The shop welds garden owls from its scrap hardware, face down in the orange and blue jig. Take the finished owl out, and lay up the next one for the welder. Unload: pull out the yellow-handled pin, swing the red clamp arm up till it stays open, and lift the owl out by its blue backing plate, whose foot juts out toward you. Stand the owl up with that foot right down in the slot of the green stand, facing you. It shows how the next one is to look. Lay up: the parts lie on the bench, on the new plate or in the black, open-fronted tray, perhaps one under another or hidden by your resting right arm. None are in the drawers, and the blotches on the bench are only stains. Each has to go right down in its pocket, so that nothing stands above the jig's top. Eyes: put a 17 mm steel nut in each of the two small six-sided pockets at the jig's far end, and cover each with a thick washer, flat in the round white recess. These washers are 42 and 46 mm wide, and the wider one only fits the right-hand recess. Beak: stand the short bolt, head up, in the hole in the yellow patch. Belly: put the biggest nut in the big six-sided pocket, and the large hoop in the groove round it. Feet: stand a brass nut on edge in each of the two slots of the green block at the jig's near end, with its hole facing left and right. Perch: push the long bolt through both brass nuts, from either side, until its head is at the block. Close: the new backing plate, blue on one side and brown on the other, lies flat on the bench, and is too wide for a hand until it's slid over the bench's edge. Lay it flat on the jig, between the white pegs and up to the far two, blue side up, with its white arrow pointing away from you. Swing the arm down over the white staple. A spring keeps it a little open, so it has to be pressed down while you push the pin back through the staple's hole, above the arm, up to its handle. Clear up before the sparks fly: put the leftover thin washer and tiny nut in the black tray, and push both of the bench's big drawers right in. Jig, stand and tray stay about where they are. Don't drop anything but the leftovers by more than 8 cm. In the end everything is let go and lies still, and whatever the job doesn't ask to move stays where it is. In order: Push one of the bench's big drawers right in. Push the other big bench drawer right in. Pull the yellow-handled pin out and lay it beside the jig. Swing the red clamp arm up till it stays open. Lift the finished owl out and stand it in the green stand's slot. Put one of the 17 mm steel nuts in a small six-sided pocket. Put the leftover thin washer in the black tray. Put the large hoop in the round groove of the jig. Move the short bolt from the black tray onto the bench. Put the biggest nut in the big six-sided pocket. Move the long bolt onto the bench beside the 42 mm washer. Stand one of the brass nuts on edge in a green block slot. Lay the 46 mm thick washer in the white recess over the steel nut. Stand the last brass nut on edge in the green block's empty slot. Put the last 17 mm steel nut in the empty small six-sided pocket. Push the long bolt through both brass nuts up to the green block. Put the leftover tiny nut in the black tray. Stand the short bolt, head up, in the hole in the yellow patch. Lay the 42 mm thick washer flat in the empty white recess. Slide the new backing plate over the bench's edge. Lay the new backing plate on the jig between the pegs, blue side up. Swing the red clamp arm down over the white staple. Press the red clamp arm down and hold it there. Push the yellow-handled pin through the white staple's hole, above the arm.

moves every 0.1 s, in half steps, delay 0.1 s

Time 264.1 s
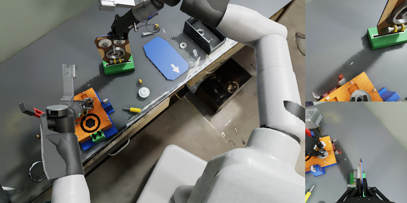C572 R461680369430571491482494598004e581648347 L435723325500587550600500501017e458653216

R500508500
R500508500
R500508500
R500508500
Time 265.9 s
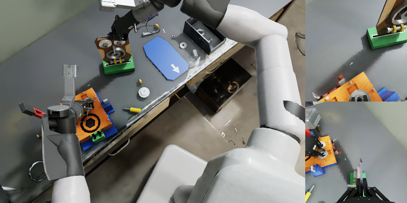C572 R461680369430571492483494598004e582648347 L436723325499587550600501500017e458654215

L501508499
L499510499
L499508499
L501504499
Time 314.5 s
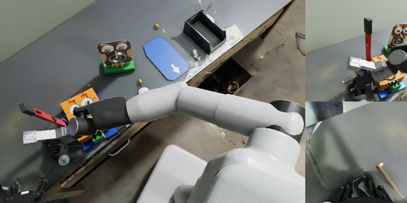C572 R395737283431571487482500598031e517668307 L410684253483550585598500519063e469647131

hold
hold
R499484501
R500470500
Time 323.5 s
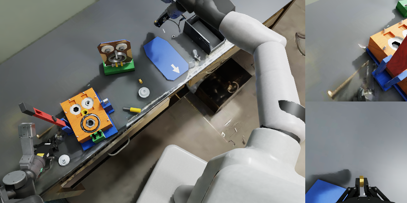C572 R503725418460588524551500586008e584653345 L401737289495577564600501506008e453662187

R481428409500446486493 L496502490501484499500
R479428398500444486493 L497502489500484497500
R472430391500442486493 L496502487499484499500
R469434388503442486493 L496502490500484500500
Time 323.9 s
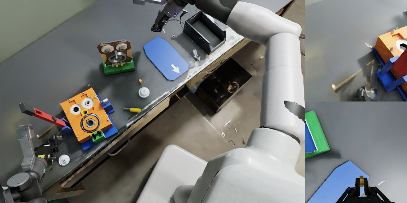C572 R499711397464593507512497599008e588644347 L400737288488577563599501517007e454665183

R460438385504442487493 L497504489500484500500
R458442385504442487493 L497504489500484500500
R452448382506440489493 L496504487501484499500
R448452381507438487493 L496504487500482497500
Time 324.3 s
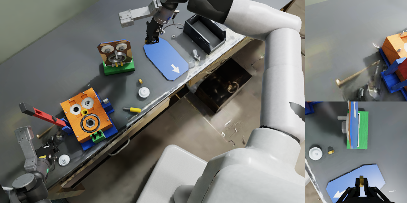C572 R492700373473596497469495595008e584639348 L399737286481576562596501528007e456667180

R443460382509438489493 L495504486499482499500
R441464385509438492493 L496506487500484500500
R441468388510436490493 L496506487500484500500
R436470389513436490493 L497506486499484499500
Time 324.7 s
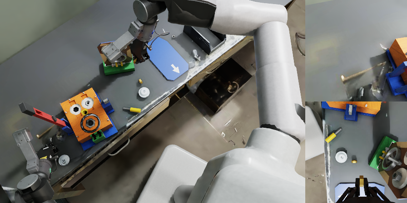C572 R481695349484598491430495571008e571632349 L398736285474576559592501540006e458670179

R432482387514436492493 L497506486499484499500
R431492386513434493493 L497506489499486499500e518524499
R431508386511434494493 L500506492499492499500e514518500
R431516389511436494493 L503506494
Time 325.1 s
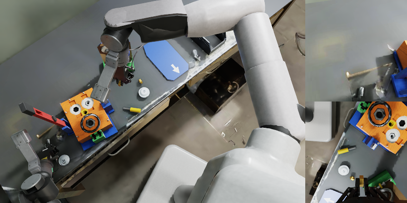C572 R467693326492600495405494531008e550622346 L397736283468576556588501548006e460673178

R431530389509436494493 L501506496
R429538390507438496493 L501506496
R433554395506440494493e393500431 L501506496
R436564400504440496493e399504422 L501506496
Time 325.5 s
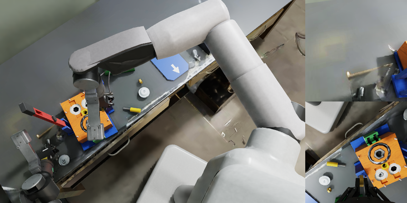C572 R453700303497600497401497485008e529622336 L397736283468576556588501548006e460674178

R447564423506450497493 L501506496
R458564437503458497493 L501506496
R476566459503468497493 L501506496
R489564477501478499493e471512464 L501506496
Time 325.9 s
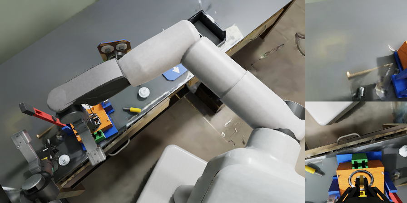C572 R444712291498600500411498454007e516624324 L397736283468576556588501548006e460674178

R497554491500490497493e482502476 L501506496
R499542504 L501506496
R499522501 L501506496
R501512499 L501506496
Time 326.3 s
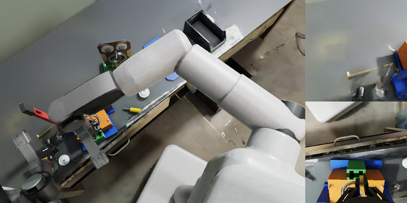C572 R444720290500600500414500450007e512626320 L397736283468576556588501548006e460674178

L501506496
L501506496
L501506496
L501506496
L501506496
L501506496
L501506496
R499502501 L501506496
R497502503497502500493 L501506496
R499504501 L501506496
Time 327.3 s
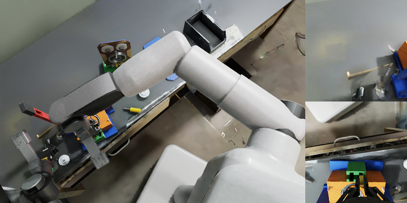C572 R444721290500600499413499450007e512626320 L397736283468576556588501548006e460674178

R499506501e496484493 L501506496
R500506500e493482490 L501506496
R497504506 L501506496
R499506501 L501506496
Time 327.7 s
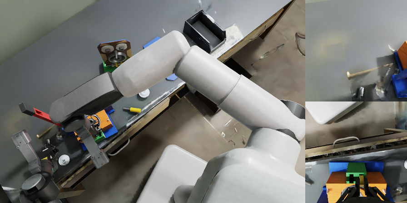C572 R443723290500600499413499451007e511625319 L397736283468576556588501548006e460674178

R500508500 L501506496
R500510500 L501506496
R500508500e496490493 L501506496
R501504499e494486491 L501506496
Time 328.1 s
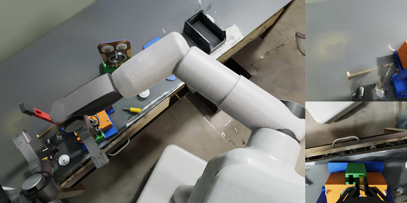C572 R443725290500600498413499451007e511625318 L397736283468576556588501548006e460674178

L501506496
L501506496
L501506496
L501506496
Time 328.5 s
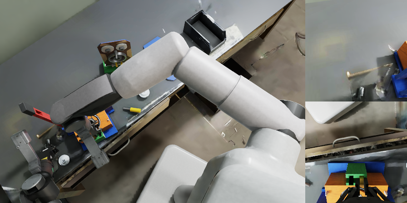C572 R443724290500600498413499451008e511624318 L397736283468576556588501548006e461674178

L501506496
L501506496
L501506496
L501506496
L501506496
R500502500500500500514 L501506496499500499528
R500502500500500500509 L501506496499500499528
R500500500500500500507 L500500500500500500520
L499494504501500501505
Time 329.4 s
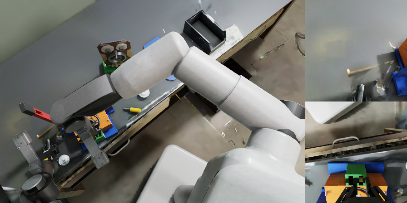C572 R443724290500600498413499451016e511624317 L398738282469577555588501548032e461674178

L499496504
L499496504
L500496503
L500496503
hold
R500480500 L499480501
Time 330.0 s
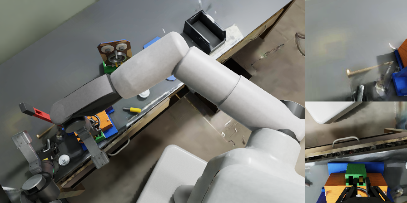C572 R443724290500600498413499451016e511623318 L398738282469577555588501548033e460673178

R500462500 L499462501
R500448506497506503500 L499450499487506493500
R503446509496510504500 L497448494475510486500
R521460524491518508500 L497456480463518483500
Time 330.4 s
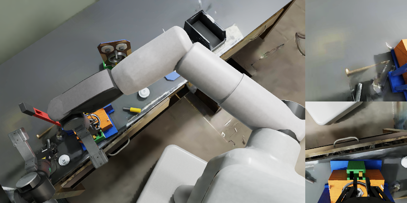C572 R444716290499600497411497454016e515620322 L399731281476584549589499545033e457668181

R535474536486526511500 L506478460455524480500
R563494564480540508500 L503488452453514487500
R578506580476548510500e622506596 L502486459458504491500
R592520594477552505500 L507490479470502493500
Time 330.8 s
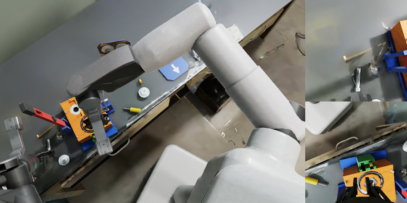C572 R454714301488598485403485479016e531618335 L403729273494597522594498535033e450653191

R598526600477554500500 L496492484477500497500
R595526603476552495500 L493496487487498501500
R594528602476552493500e631550540 L492496494494500503500
R589528603473550493500e623554526 L496498496
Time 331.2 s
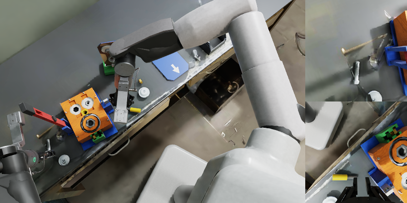C572 R473719321483595475402487518016e556623348 L402728271495599513594500535033e448644197

R589530600468546493500
R577528593472538494500 Le497480503
R564526583477532497500 Le496476504
R547520560483522500500 L493498496
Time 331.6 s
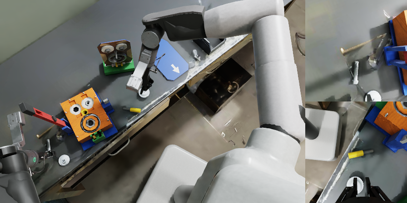C572 R488723338476589460411496545016e573629350 L402728271495599512594500535033e448642198

R538518544487514498500
R520510520493506499500
R508506509e507510499
hold
